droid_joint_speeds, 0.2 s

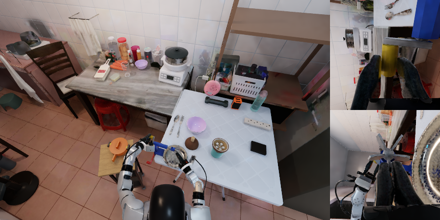R joints -7 -2 -5 2 90 37 3, 345 -49 114, 84 55 4, 7 -4 -100, 3. L joints -41 35 -12 31 47 -23 -27, 452 132 141, 83 -43 -34, -34 10 -94, 20. Camera -66 -7 1034, 65 4 -76, 4 -100 -2

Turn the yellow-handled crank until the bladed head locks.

[-0.01, -0.01, -0.02, 0.03, 0.03, 0.01, 0.02, 1.00, 0.03, 0.00, 0.03, -0.22, -0.04, 0.11, -0.15, 1.00]
